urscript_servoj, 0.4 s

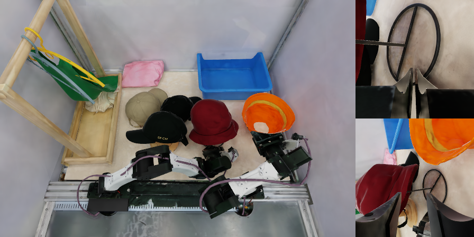R joints -65 38 25 -34 -65 25, 203 -364 182, 94 11 -31, -25 -39 -89, 39. L joints -82 138 85 13 -53 19, 225 -188 19, 86 -34 -38, -50 -46 -73, 0. Camera -166 -38 983, 50 2 -87, 1 -100 -2
servoj([-1.1405, 0.6624, 0.4449, -0.5864, -1.1272, 0.4427]) # right
rq_move(144) # right
servoj([-1.4270, 2.4058, 1.4880, 0.2355, -0.9168, 0.3333]) # left
rq_move(255) # left

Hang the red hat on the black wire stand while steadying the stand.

servoj([-1.0284, 0.6720, 0.5627, -0.5688, -0.6419, 0.4966]) # right
rq_move(129) # right
servoj([-1.4331, 2.3740, 1.5105, 0.1824, -0.9242, 0.4842]) # left
